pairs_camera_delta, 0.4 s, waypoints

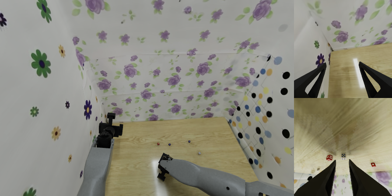R 147 411 850, 24 38 90, -83 -40 39, 35. L -214 172 832, -6 -16 99, 99 12 8, 89. Base. Camera 930, 0 -69 -73

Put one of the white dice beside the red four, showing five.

R: position x=+2 y=+2 z=+5 rotation rx=+0.2 ry=+0.1 rz=-0.3 grip=+1 | base forward=+0 left=+0 turn_left=+0.0
